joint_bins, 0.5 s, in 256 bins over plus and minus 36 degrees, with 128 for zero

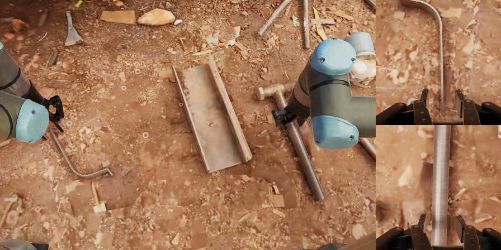R joints 89 -84 136 -144 -90 -16, 389 -272 27, 1 0 -100, -28 96 0, 47. L joints 72 -85 136 -133 -101 -52, 351 368 30, -20 -14 -97, -57 82 0, 41. Camera 14 -23 867, 40 3 -92, 3 -100 -2

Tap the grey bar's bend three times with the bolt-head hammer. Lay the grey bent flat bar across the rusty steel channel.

128 131 129 125 128 128 139 128 130 129 125 128 128 121
